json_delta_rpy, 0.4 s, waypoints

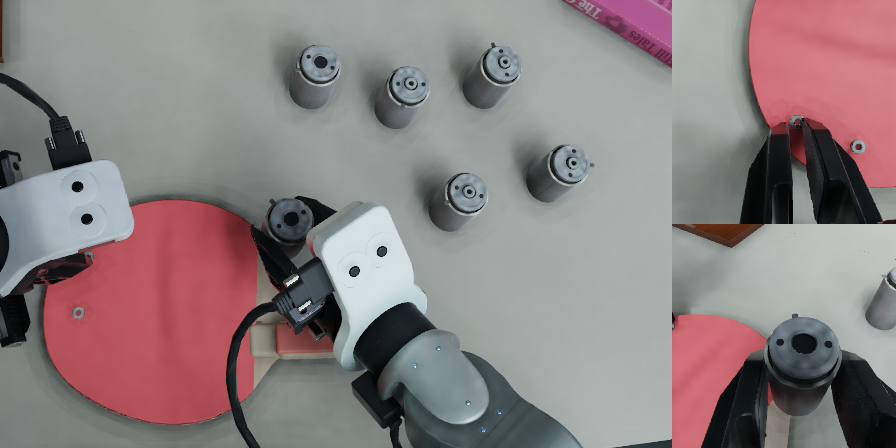R 315 -88 63, 77 50 -40, 54 -84 -1, 31. L 306 44 25, 13 -48 -87, -97 -25 -1, 7. Camera 147 -3 733, 24 -17 -96, -6 -98 16

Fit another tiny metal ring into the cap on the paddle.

{"right": {"position": {"x": -24.0, "y": 35.5, "z": -1.7}, "rotation": {"roll": 0.1, "pitch": 0.3, "yaw": 12.6}, "grip": 0.35}, "left": {"position": {"x": -5.2, "y": -5.1, "z": 30.0}, "rotation": {"roll": 0.1, "pitch": 0.8, "yaw": -0.1}, "grip": 0.03}}
